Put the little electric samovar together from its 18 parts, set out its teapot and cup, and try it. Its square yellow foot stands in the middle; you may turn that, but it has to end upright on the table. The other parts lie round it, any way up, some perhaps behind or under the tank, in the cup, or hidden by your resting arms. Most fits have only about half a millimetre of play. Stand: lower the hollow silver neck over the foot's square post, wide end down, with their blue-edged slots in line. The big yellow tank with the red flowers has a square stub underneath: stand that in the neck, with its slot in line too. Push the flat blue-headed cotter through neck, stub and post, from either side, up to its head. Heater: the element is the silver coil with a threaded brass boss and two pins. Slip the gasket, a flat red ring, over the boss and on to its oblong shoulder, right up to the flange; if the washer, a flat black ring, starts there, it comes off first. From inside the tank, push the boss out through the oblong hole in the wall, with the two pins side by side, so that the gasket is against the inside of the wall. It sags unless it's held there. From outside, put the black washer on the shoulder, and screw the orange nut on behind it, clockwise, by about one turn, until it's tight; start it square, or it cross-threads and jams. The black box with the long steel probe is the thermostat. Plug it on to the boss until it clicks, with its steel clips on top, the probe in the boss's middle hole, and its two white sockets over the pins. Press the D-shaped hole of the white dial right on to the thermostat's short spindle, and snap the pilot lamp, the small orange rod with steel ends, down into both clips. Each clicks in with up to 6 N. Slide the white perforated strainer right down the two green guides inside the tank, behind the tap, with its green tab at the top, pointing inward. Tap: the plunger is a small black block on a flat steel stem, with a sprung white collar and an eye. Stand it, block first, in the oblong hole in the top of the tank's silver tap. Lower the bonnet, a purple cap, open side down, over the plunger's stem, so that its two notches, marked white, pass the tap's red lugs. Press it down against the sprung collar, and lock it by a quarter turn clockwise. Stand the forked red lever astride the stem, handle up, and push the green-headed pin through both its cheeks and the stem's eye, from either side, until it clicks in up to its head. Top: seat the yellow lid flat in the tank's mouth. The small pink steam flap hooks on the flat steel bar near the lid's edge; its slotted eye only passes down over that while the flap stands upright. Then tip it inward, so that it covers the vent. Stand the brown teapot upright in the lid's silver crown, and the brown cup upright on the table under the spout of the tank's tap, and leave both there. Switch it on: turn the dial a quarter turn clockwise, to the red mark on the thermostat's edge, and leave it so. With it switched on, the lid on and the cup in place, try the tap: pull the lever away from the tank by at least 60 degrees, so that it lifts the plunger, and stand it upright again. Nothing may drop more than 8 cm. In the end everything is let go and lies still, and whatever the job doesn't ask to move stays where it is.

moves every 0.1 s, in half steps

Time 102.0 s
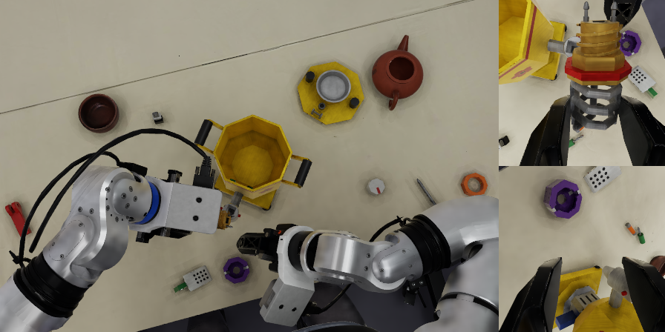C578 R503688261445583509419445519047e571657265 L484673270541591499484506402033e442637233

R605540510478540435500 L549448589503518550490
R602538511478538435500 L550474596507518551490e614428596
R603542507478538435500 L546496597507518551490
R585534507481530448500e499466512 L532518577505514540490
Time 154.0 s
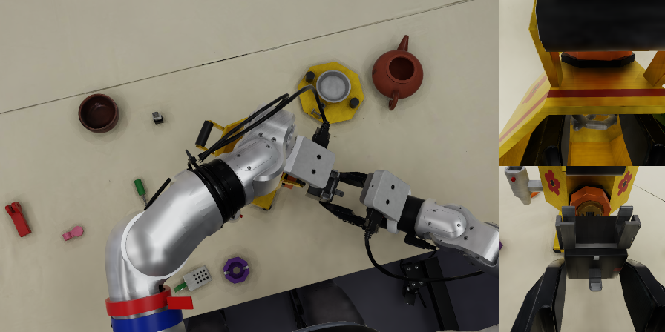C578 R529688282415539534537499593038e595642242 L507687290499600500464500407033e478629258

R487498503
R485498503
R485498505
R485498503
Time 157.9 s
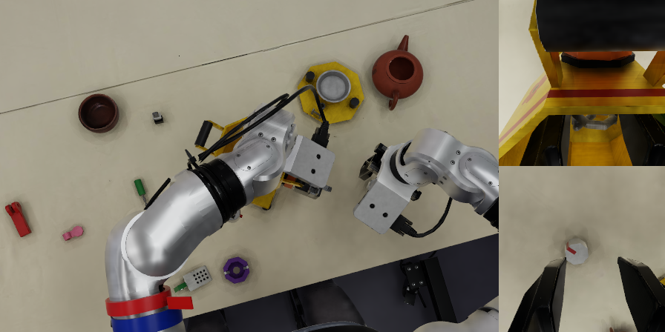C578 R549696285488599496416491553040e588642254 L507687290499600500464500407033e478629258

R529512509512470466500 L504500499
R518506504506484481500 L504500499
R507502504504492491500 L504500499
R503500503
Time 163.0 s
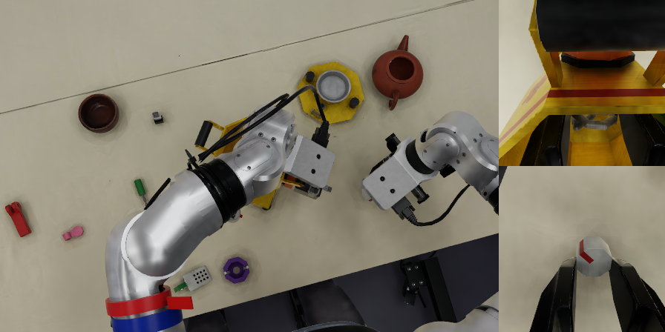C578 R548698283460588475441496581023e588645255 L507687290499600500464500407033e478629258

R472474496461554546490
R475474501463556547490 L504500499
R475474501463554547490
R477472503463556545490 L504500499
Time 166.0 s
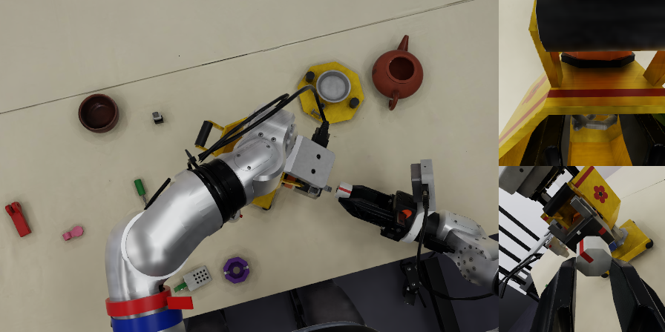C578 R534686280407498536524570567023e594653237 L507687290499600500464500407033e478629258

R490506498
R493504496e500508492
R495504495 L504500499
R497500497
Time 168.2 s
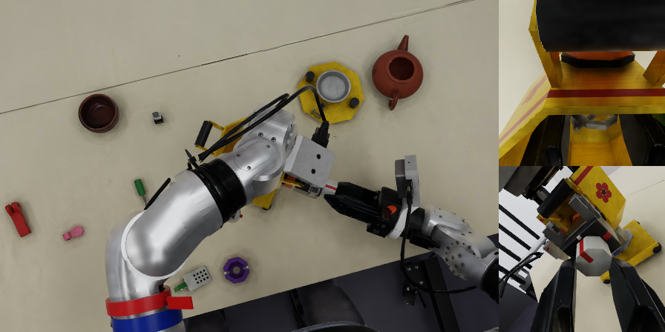C578 R529687281406498534524570567023e593658237 L507687290499600500465500406033e478629258

R500500500
R500500500 L505500497
L505500497
L505500497
R500500500500500500514 L504500499500502498514
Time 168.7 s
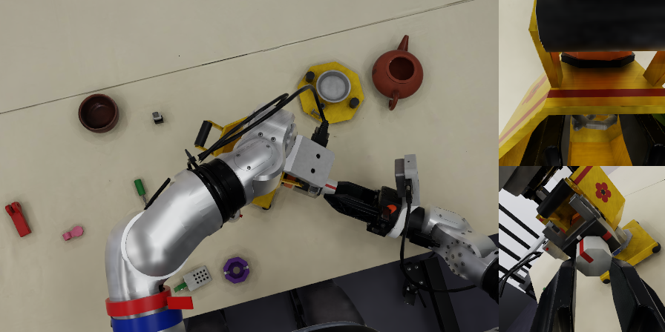C578 R529687281406499534524570567024e593658237 L507687290499600500465500406033e478629258

R500500500500500500510 L504500499500502498506
R500500500500500500507
L494502501
L494502499
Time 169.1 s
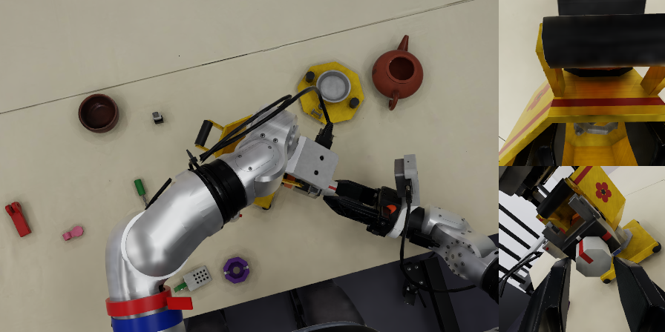C578 R529687281406499534524570567033e593658237 L508687290501600501463501407039e478629258

L494502501
L494502501
R507500497 L494492501
R515500495 L494482501
R533500491500500498500 L496462499
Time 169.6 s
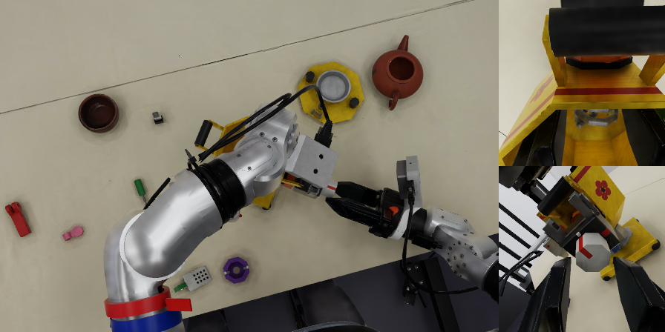C578 R531687280406499534524570568033e594656236 L507684290500600502463501407039e478627258

R545498490501500496500 L498448498
R550494505504498481500 L499440496
R550488524509498469500 L500438492
R546484543511494451505 L489444469498506500500
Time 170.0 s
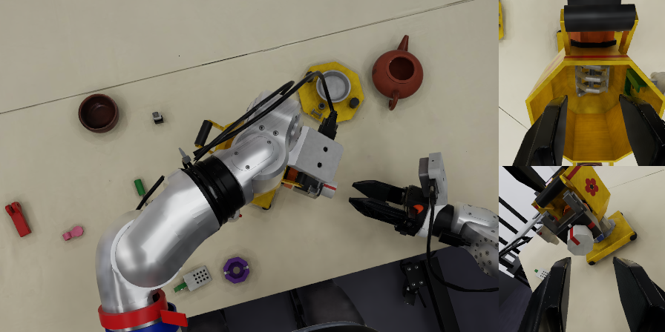C578 R540687282406513531532563571033e596648237 L507673290500600502463502407039e476621256

R542482557512492439505 L478448446498512500500
R543482563514492431506 L451474417496526499491
R546488560512492429500 L435496399496536501491e407464440
R550490561513494427505 L417532407498546502489e400490436
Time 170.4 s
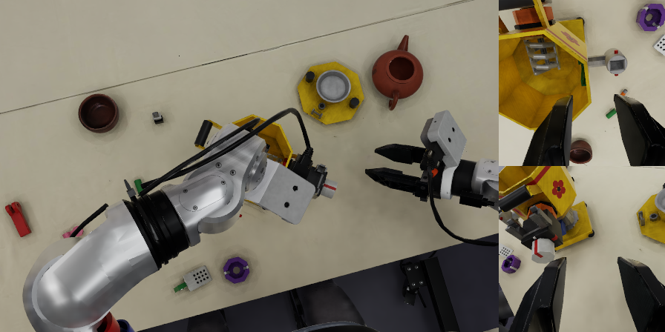C578 R546682293416546528547539579040e595637242 L497668277501600503451503413029e463615248

R555490564513494425500 L408560419495550503493
R558492562513496425500 L400588453495550503493
R560494561511496427500 L403598476499548504500
R553498547508500440500 L411608502499544504500
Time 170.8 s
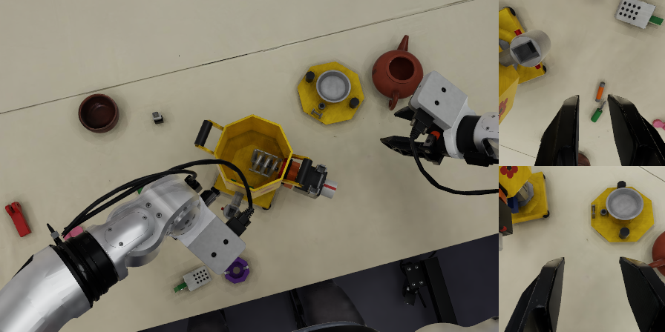C578 R552679304439573529552509585043e592636248 L479682269502600501430502429021e449621239

R548502533504502454500 L417608522501536504500
R533506516500504473500 L436586530501526504500
R519502508501502488500 L451562526502516502500
R512500503 L474532515500508502500
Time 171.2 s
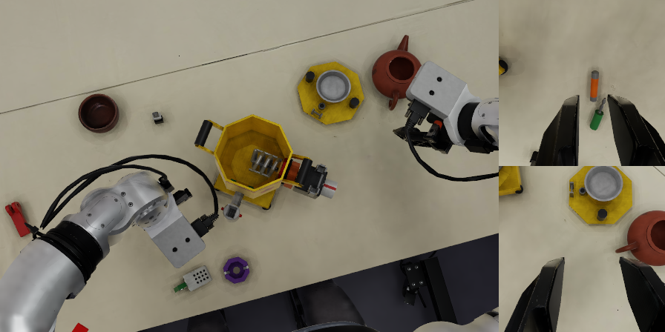C578 R557680306451582530552500585043e591637251 L470696274501600501420501440021e448628240

R505496503 L487516505
R505494505 L496506499
R505494505 L497506497
R505496505 L499506496
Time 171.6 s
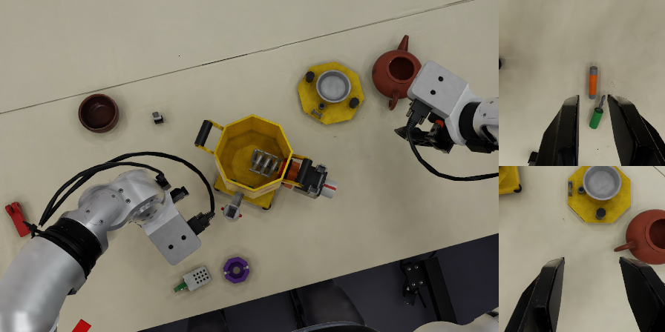C578 R557680306451582530553500585043e591637251 L468697275500600501419501441021e448629241

R502496502 L499506496
L498504498
hold
hold
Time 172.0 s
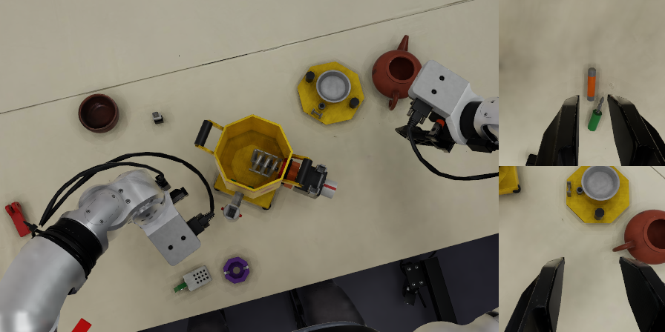C578 R557679307452582531553500585043e591636251 L468698274500600501420500441021e448629241

hold
hold
L500510500
L498520502
L498530502
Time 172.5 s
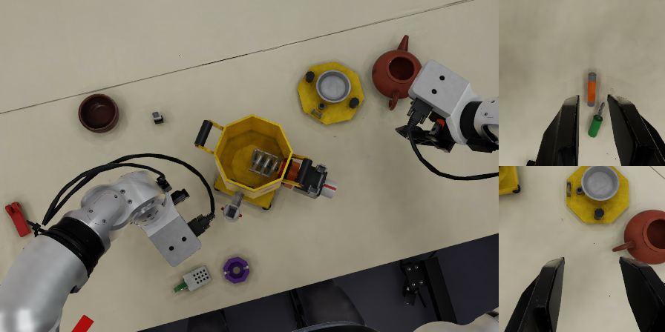C578 R557679307452582531553499585043e591636251 L468700274500600500419500441021e448630241

L495530503502502500500
L497528505
L497516505
L497512503
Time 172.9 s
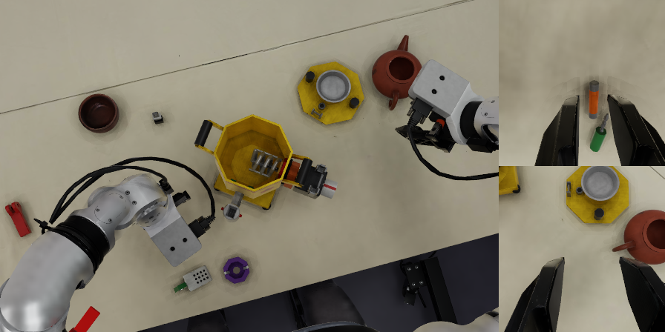C578 R557679307452582531553499585043e591636251 L468705274500600500419500442021e449633243

L498512502
L498516502
L498514502
L498514502
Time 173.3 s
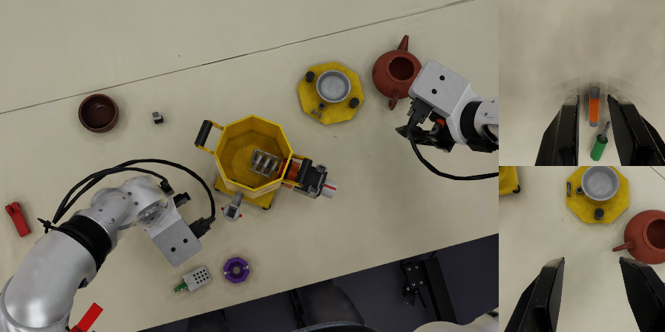C578 R557679307452582531553499585043e591636251 L468707274500600500418500442021e449634243

L498514502
L498510502
L498504502
hold
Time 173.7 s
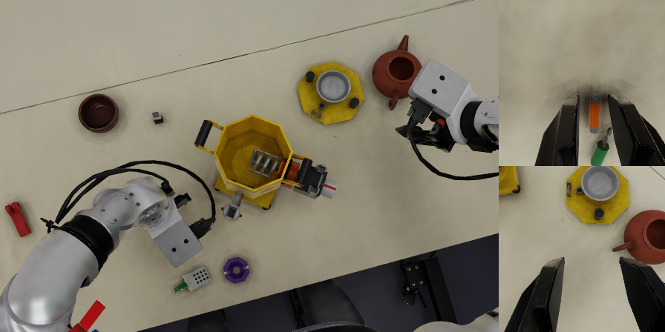C578 R557679307452582531553499585043e591636251 L468709274500600500418501442021e449635244

L498502502500500502479
L498502502500498502479
L498502500500498500492
L498502500500498500494
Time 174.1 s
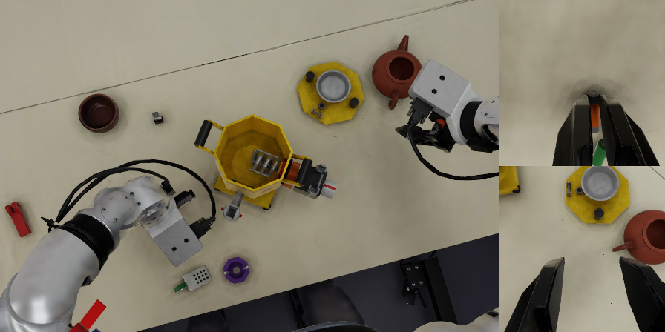C578 R557679307452582531553499585043e591636251 L468709275500600501418500442007e449635244

L498502500500498500494
L498502500500498500494
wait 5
R491492494505494507495 L498492500
R482484490509488514495 L498482500
R459466480518474529490 L504454499497498495494
R440452474526462539493 L515430499497498487494
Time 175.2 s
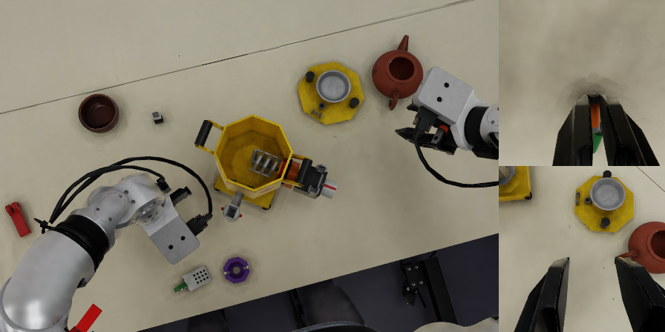C578 R556677305445578531548499588035e592635248 L467706275499600501420500441007e449634243

R429438467534454547490 L538402505492496465494
R422430466537450552493 L556386505485494447494
R422424466537450554490 L573378513481490430494
R426424465537450554493 L580372516481488422494
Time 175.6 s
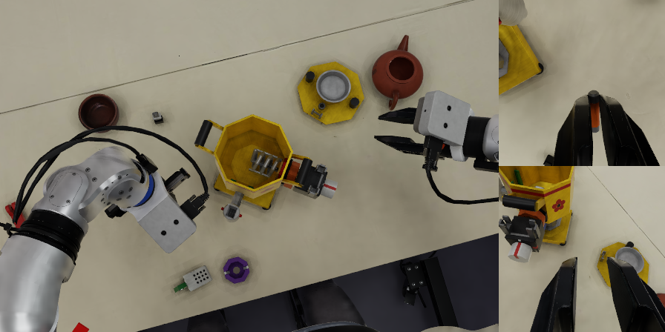C578 R543666298416549523520489597021e593634244 L475687276529595491426517435007e448629241

R431428462537452552495 L583374521482486418494
R437434463535454551500 L583378521482484416494
R441436464534456549500 L581386523483484414494
R444442465533458544500 L579390522483484414494
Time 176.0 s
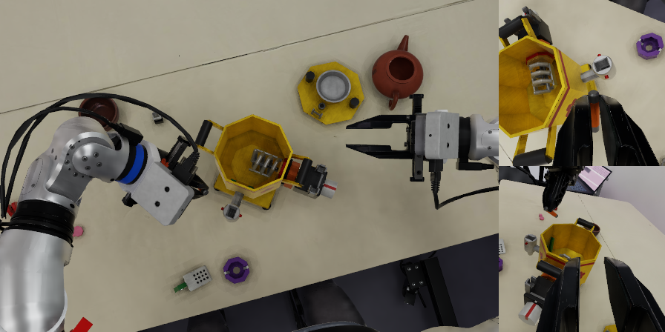C578 R532655293402519506501474596018e593642247 L487671278566573485444536425007e449631243

R460458470526468531500 L579396524483484414494
R472470477519476523500 L575400523482482416494
R487486487509486512500 L573410523482482416494
R495496495505494505500 L573414521482482416494
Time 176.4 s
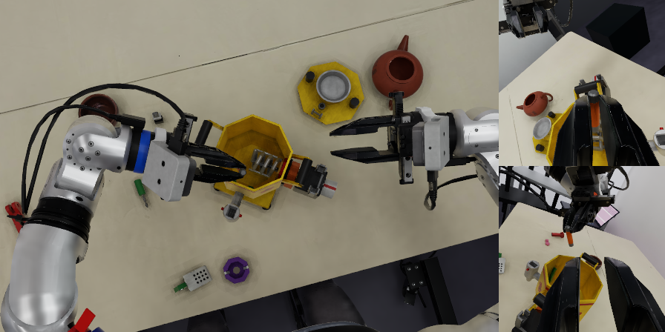C578 R526649289400504492491460591018e590648250 L500657282594531488474546415007e450636245

L571428520484484418494
L567436519485484421494
L552452516488488436494
L534462514493490449494e519550506
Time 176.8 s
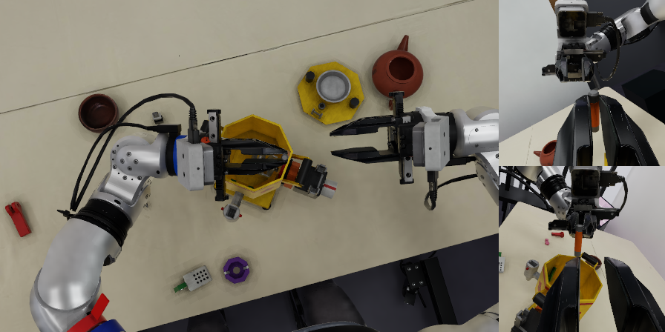C578 R526649289400504492491459591018e590648250 L514650285598483497504539408007e454646247

L514472509500494471494e510530500
L505478505505496487494
L500482502505498497494
L500486500
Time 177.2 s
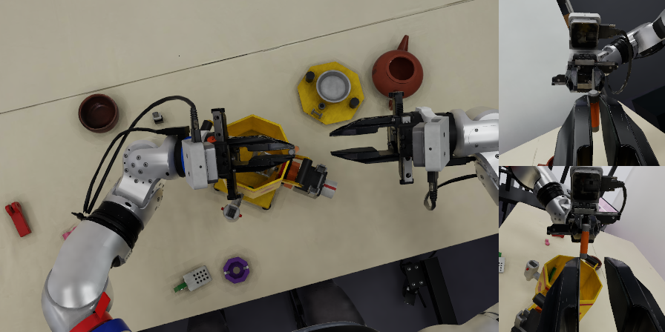C578 R526649289400504491491459591018e590648251 L515648286597475499509537408007e455650247

L500486500
L500486498
L500488498
L500492498
